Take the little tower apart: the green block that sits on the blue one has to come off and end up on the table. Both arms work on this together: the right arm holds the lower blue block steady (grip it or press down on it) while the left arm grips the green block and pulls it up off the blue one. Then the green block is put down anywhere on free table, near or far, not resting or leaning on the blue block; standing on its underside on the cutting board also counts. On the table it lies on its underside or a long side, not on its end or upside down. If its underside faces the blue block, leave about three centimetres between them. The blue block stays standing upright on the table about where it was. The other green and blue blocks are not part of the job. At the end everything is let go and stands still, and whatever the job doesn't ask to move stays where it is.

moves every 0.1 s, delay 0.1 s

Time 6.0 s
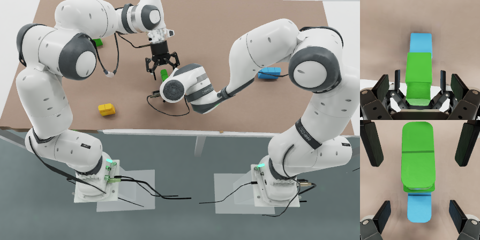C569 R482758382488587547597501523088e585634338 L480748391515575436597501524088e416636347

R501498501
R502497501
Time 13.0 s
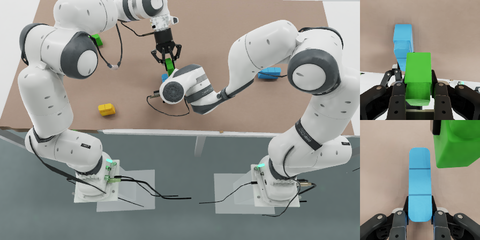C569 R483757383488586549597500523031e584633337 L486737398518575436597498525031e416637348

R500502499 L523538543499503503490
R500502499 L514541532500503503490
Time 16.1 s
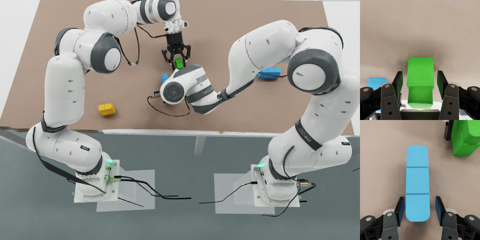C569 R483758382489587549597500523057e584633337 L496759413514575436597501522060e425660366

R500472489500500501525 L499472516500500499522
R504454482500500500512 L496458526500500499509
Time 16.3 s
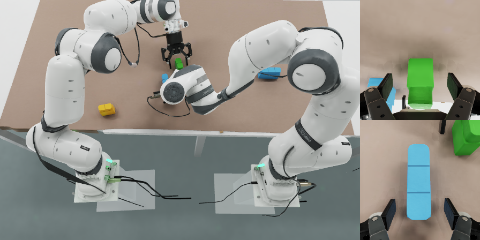C569 R483758381488587548597500523081e584633336 L495758414514575435598501522084e425660366

R509440478 L495448534
R513435479503499498500 L495446536
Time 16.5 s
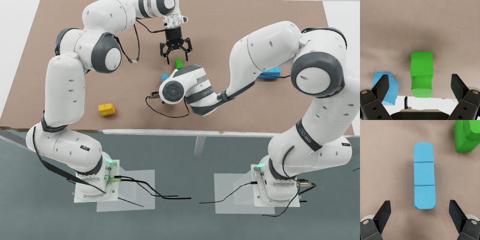C569 R481753378487588546598503522088e585630332 L494752417513575435598501521088e425661367

R517444483505499497500 L496449536
R518458492508499496500 L500466526
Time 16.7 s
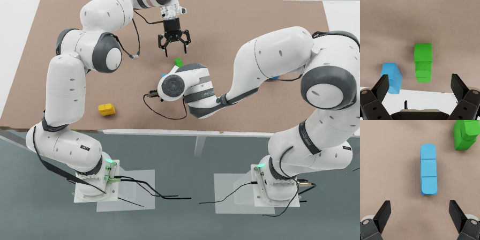C569 R481744373485590542597506522088e586625320 L492744422513575435598501521088e425663368

R517466498510500496500 L503475521
R512468498509499498500 L505480517
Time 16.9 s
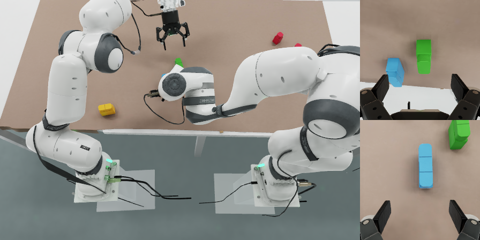C569 R483738371487589543598503522088e584622304 L491739426513575436598501521088e425666370

R505476498505498499500 L506485512
R501484498502498500500 L507488508
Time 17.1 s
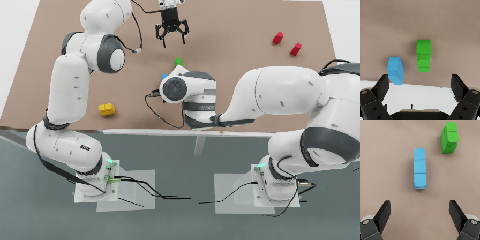C569 R485734371489587548598501521088e583621293 L491737428513575435598501521088e426670371

R499493499 L508491504
R499497499 L507492501
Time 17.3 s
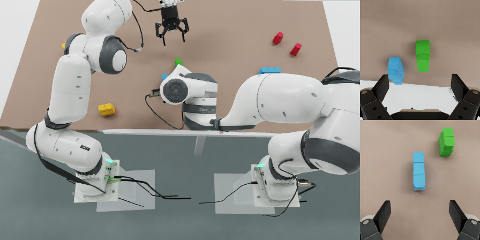C569 R486732370489586549598501521088e583622289 L491737430514575435598501521088e427672372

R498498498499497499500 L507491500
R497498497499497499500 L506490500
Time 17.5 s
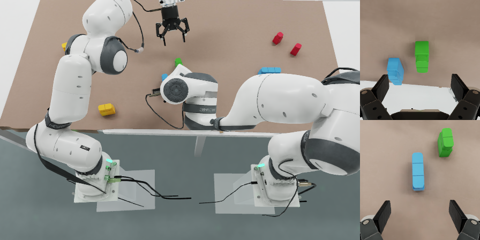C569 R486732371489586549598501520088e583622288 L491737430514575435598501522088e427673372

R497498498 L505491500
R498497498 L504494500
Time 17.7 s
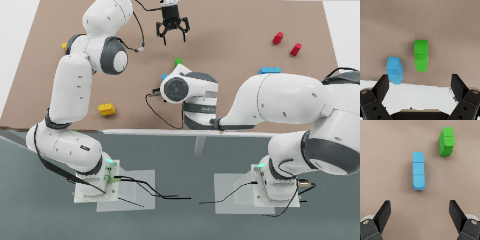C569 R486732371489587548598501521088e583622288 L492736430514575436598501522088e427673372

R498497499 L503497499
R499497500 L502499499
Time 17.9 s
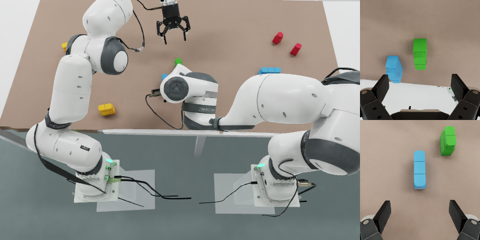C569 R486732370488587548597501523088e583622288 L492735430514576436598501522088e427673372

R499497501
R500498502
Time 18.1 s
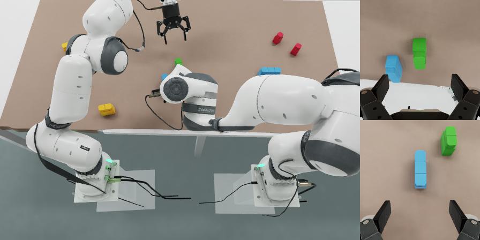C569 R485732370488587548597500523088e583622288 L492734430514576436598501522088e427673372

R501499503
R500499502
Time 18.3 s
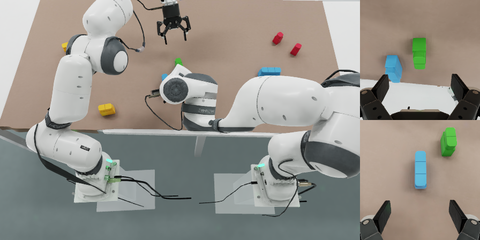C569 R485732370488587549597500523088e583622287 L493735430514575436598501522088e427673372

R500500501
hold
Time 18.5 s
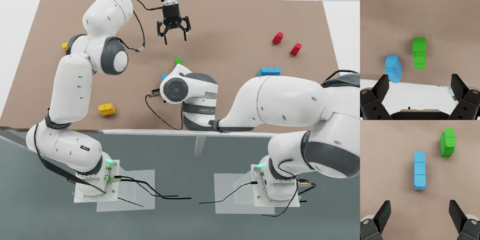C569 R486731370489587549597500523088e583622287 L493735430514575436598501522088e427673372

hold
hold
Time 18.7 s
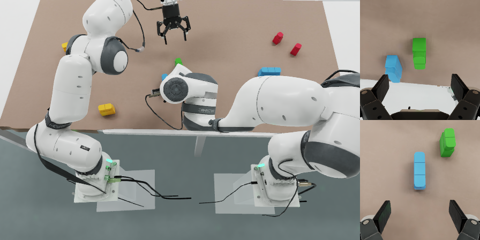C569 R486731370489587549597500523088e583622287 L492735430514575436598501522088e427673372

hold
hold
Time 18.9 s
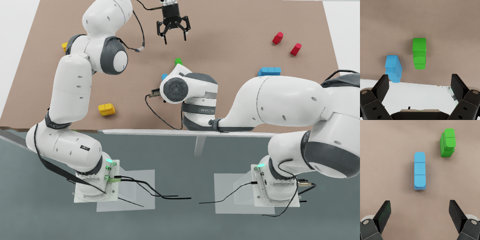C569 R486731370488587549597500523088e583622287 L492735430514575436597501522088e427673372

hold
hold
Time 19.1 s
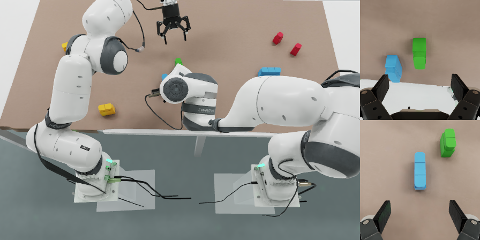C569 R485731370488587549597500523088e583622287 L492735430514575436598501522088e427673372

hold
hold
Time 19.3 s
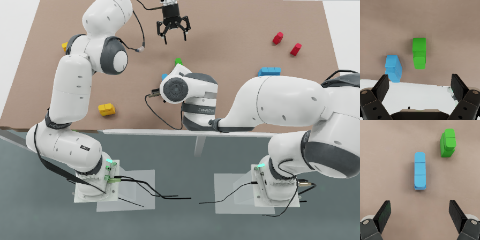C569 R485731370488587549597500523088e583622287 L492735430514575436598501522088e427673372

hold
hold
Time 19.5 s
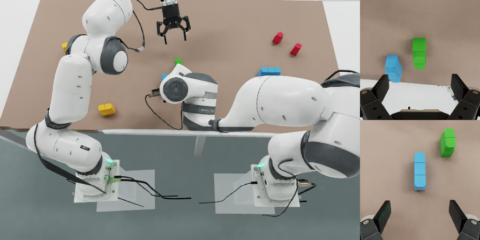C569 R486731370489587549597500523088e583622287 L492735430514575436598501522088e427673372

hold
hold
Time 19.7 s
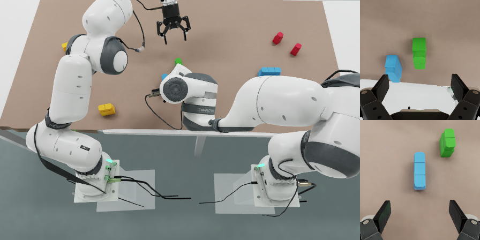C569 R486731370489587549597500523088e583622287 L493734430514575436597500522088e427673372

done
